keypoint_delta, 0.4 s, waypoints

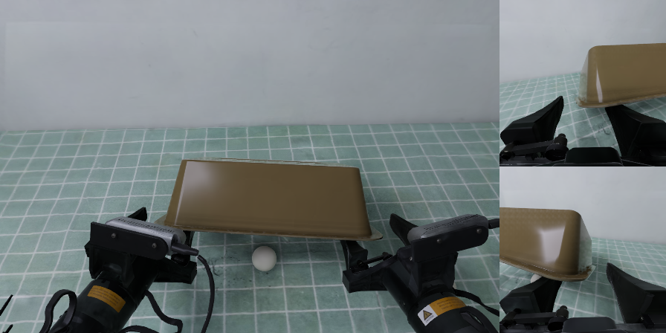R 160 421 272, -22 28 93, 97 -2 24, 69. L -126 415 284, 26 25 93, 96 0 -27, 69. Camera 547, -1 73 68, 100 2 0

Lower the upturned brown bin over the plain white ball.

R496529466507526495518527489 L505531464484530502472530488
